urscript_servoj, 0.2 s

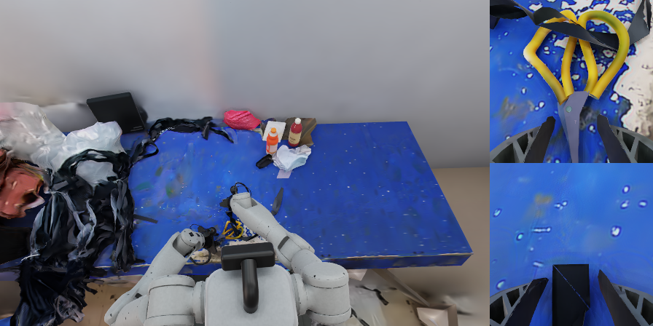R joints -57 -90 43 -53 54 37 -27, 548 58 23, 52 25 -82, 21 -97 -16, 51. L joints 92 -47 -57 -97 -8 29 -31, 350 122 15, 33 -49 -81, -86 -51 -4, 42. Camera -104 8 1305, 57 -3 -82, -7 -100 -2
servoj([-0.9927, -1.5743, 0.7515, -0.9264, 0.9418, 0.6372, -0.4657]) # right
rq_move(97) # right
servoj([1.6075, -0.8238, -0.9906, -1.6964, -0.1345, 0.5067, -0.5331]) # left
rq_move(124) # left

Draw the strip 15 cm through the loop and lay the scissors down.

servoj([-0.9881, -1.5779, 0.7524, -0.9250, 0.9419, 0.6374, -0.4658]) # right
rq_move(86) # right
servoj([1.6047, -0.8242, -0.9925, -1.6903, -0.1401, 0.5037, -0.5415]) # left
rq_move(111) # left
